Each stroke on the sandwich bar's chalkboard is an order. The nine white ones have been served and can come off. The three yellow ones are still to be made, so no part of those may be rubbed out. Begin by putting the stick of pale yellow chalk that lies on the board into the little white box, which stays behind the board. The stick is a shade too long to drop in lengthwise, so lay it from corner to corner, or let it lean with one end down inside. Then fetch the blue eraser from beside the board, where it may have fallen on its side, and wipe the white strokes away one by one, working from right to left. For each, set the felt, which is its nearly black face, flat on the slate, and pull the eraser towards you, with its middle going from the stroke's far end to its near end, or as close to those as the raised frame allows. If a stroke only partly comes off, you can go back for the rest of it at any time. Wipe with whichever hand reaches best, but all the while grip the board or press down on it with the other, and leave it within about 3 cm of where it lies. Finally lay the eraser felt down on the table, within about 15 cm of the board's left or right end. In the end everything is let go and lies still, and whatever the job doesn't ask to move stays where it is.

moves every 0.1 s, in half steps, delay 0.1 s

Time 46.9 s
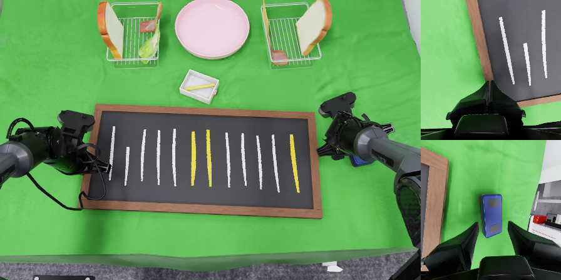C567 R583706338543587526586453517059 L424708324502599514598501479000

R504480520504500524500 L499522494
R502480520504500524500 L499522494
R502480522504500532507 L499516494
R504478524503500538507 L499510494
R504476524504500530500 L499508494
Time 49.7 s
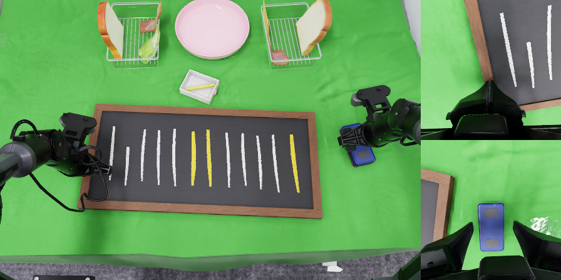C567 R587710343495597523598500522080 L424711325503599514598500479000

R497516486 L499508494
R495516487 L499508494
R495516487 L499508494
R496514489496500501460 L499508494
R499510492498500500460 L499508494
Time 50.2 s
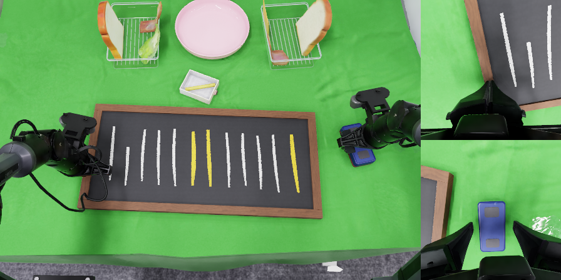C567 R586712342495597522598500522073 L424711325503599514598500479000

R499504496498500500460 L499508494
R498502498500500500460 L499508494
R496476499500500500460 L499508494
R494450499500498500460 L499508494
R469444500498502500490 L499508494
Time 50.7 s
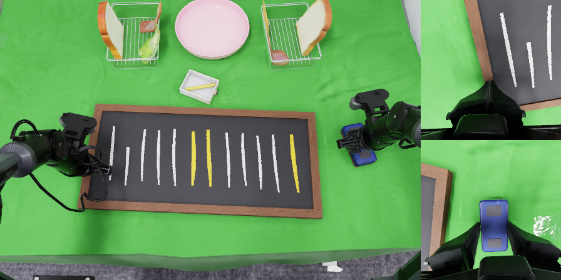C567 R586712342495597522598501521052 L424711325503599514598500479000

R450446503 L499508494
R430462509502506500490 L499508494
R423474512504508499490 L499508494
R421480511502508500490 L499508494
R423482510502508500490 L499508494
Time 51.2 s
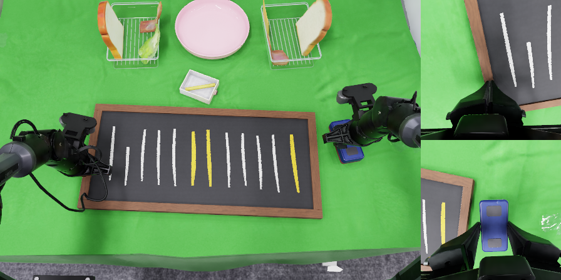C567 R575706342495598520598502518052 L424711325503599514598500479000

R423482510502508500490 L499508494
R423482510502510500490 L499508494
R421484513502510500490 L499508494
R421486511502510500490 L499508494
R421488511502508500490 L499508494
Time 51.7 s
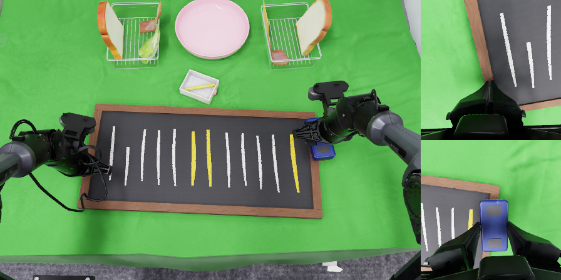C567 R559705343495598521599502512052 L424711325503599514598500479000

R422488508502508498490 L499508494
R449488508500506498490 L499508494
R453488509500506498490 L499508494
R455488508500506498490 L499508494
R457488508502506498490 L499508494
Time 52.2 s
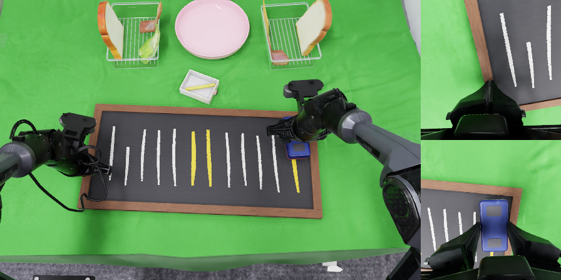C567 R546705344497598521600502507052 L424711325503599514598500479000

R467490506 L499508494
R473490507 L499508494
R477488506502502498490 L499508494
R477488506 L499508494
R477488506502502498490 L499508494
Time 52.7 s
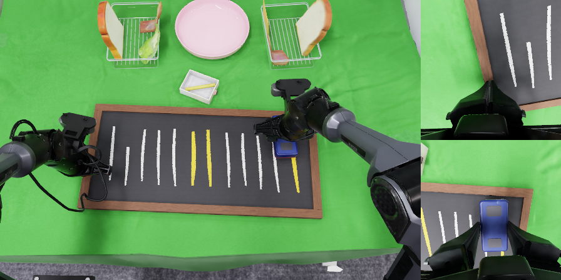C567 R539705344497598522600502505052 L424711325503599514598500479000

R479488506 L499508494
R481488506502502498490 L499508494
R481488506 L499508494
R485488507 L499508494
R489488506 L499508494
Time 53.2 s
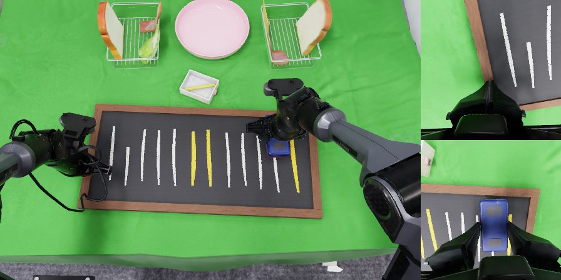C567 R535705345497598522600502503052 L424711325503599514598500479000

R495488505 L499508494
R497488507 L499508494
R499488506 L499508494
R499488506 L499508494
R499490504 L499508494
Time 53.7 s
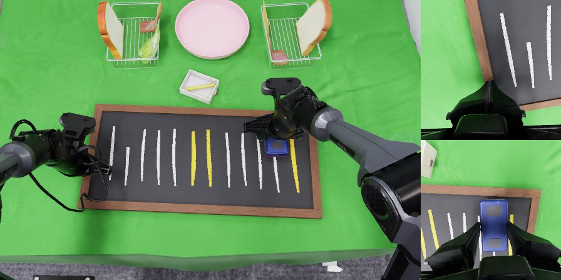C567 R534705345498598522600502503052 L424711325503599514598500479000

R498494502 L499508494
R500496500 L499508494
L499508494
L499508494
L499508494
L499508494
L499508494
R502518502500504502490 L499508494
R504536501 L499508494
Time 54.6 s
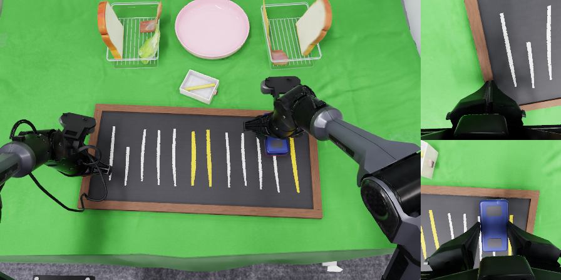C567 R534704345499598522600501504052 L424711325503599514598500479000

R504548501 L499508494
R504554499 L499508494
R501542484 L499508494
R498526470 L499508494
R500518443 L499508494
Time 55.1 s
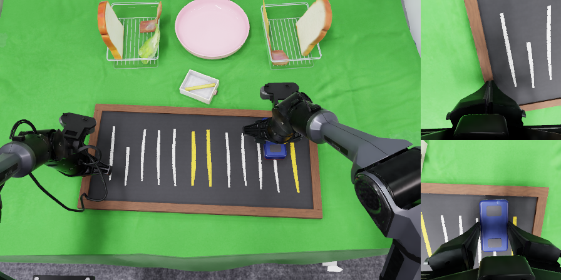C567 R534710345499597522600501502052 L424711325503599514598500479000

R502514422 L499508494
R502514410 L499508494
R503514408 L499508494
R503514406 L499508494
R505514406 L499508494
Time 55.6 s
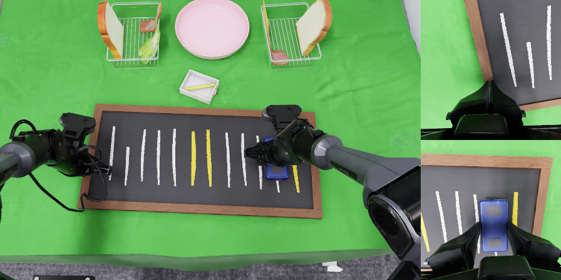C567 R534710330499597523600501502052 L424711325503599514598500479000

R504512422496500503490 L499508494
R504512436 L499508494
R505486473 L499508494
R504460501 L499508494
R490464536 L499508494
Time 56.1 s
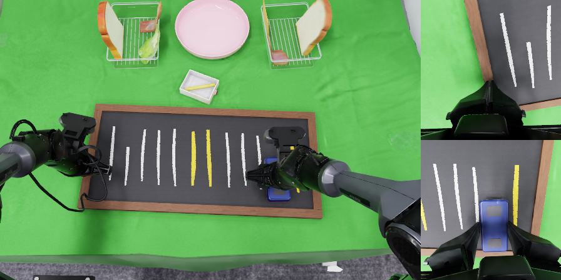C567 R534709319497597523600502502052 L424711325503599514598500479000

R476478559 L499508494
R470494571498502500490 L499508494
R470504571 L499508494
R471506573 L499508494
R470506571496504499490 L499508494
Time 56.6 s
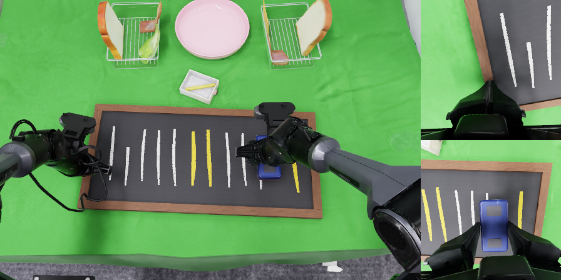C567 R528704332497597524600503502052 L424711325503599514598500479000

R483518570 L499508494
R495530570 L499508494
R504542546 L499508494
R506548523 L499508494
R502536491498500498490 L499508494
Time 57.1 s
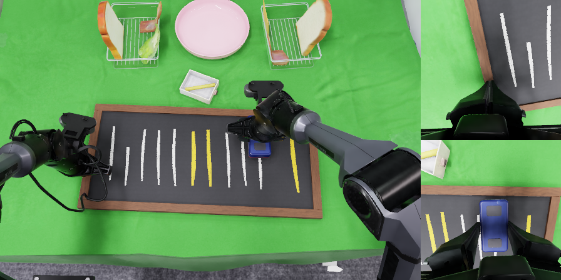C567 R525708345498597523600502501052 L424711325503599514598500479000

R498520476 L499508494
R499512449 L499508494
R502514422 L499508494
R502514410 L499508494
R503514408 L499508494
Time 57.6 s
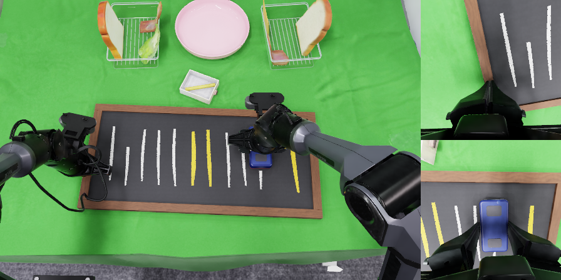C567 R525710337499597523600501500052 L424711325503599514598500479000

R503514406 L499508494
R504512412498498502490 L499508494
R502512436 L499508494
R505512448 L499508494
R504510455 L499508494
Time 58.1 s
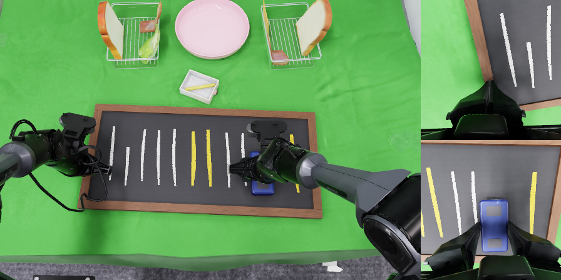C567 R526710322498597523600502501052 L424711325503599514598500479000

R505480473496502501490 L499508494
R505448493 L499508494
R506454499 L499508494
R504474499 L499508494
R504494497 L499508494
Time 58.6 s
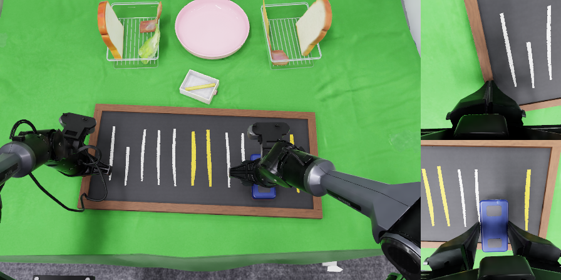C567 R525704319497597523600502501052 L424711325503599514598500479000

R504500499 L499508494
L499508494
L499508494
L499508494
L499508494
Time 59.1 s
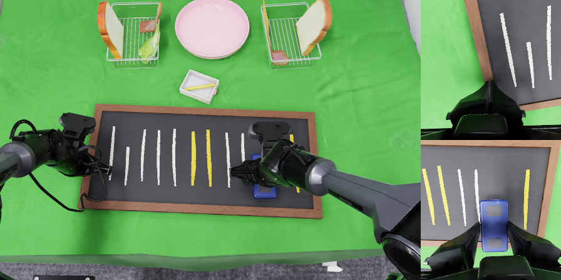C567 R526704319497597522600502501052 L424711325503599514598500479000

L499508494
L499508494
L499508494
L499508494
L499508494
R487502527 L499508494
R473504554 L499508494
R469506565502498498490 L499508494
R471510564 L499508494
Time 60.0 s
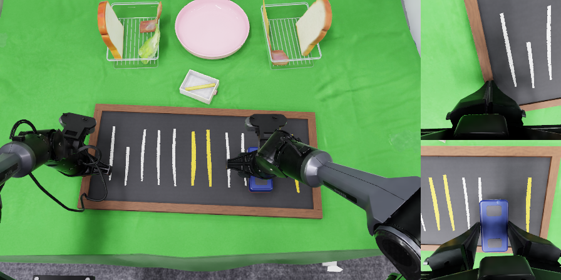C567 R523703324497597523600503501052 L424711325503599514598500479000

R473512562 L499508494
R471512564 L499508494
R469512565 L499508494
R480522567500498498490 L499508494
R491532571 L499508494
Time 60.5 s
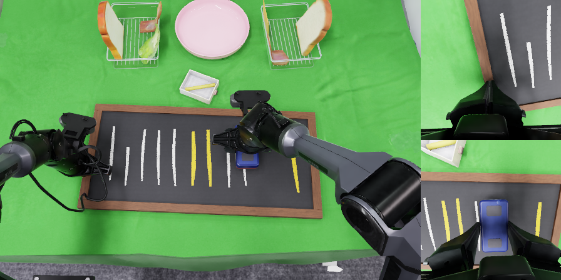C567 R516704339497597524600502502052 L424711325503599514598500479000

R501542547 L499508494
R502546524 L499508494
R500534490 L499508494
R495522472 L499508494
R494514446 L499508494
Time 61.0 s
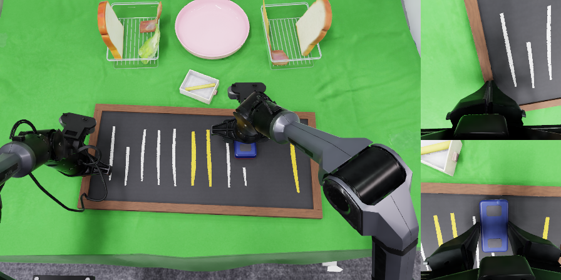C567 R516710345498597523600501502052 L424711325503599514598500479000

R498514421 L499508494
R499514407 L499508494
R499514405 L499508494
R500514404 L499508494
R501514408 L499508494
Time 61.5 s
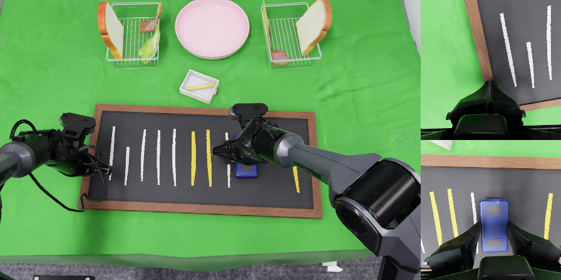C567 R516710331498597524600501501053 L424711325503599514598500479000

R500512433 L499508494
R500512447 L499508494
R501512453 L499508494
R503480471 L499508494
R504448489 L499508494
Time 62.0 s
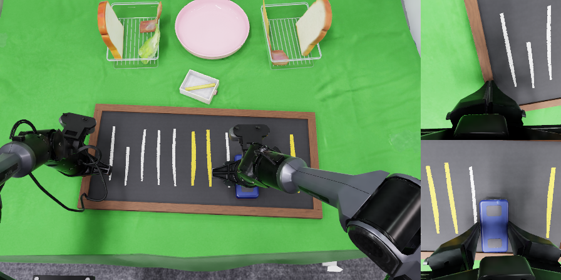C567 R517710321498597524600501501053 L424711325503599514598500479000

R504454497 L499508494
R502474498 L499508494
R499494496 L499508494
L499508494
L499508494
